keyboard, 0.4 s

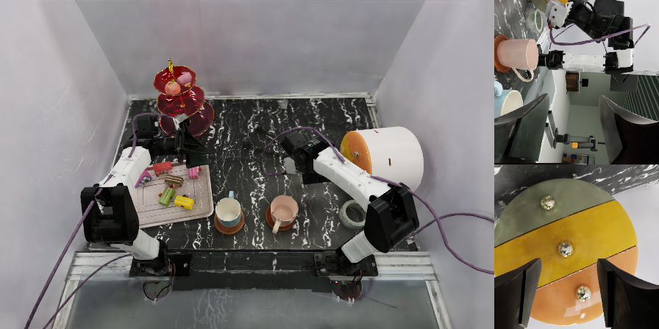R 266 786 459, 47 79 40, -10 -41 91, 61. L -144 705 453, 99 8 8, 7 -100 3, 54. Camera 953, -2 86 51, 100 2 0

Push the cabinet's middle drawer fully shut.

esc
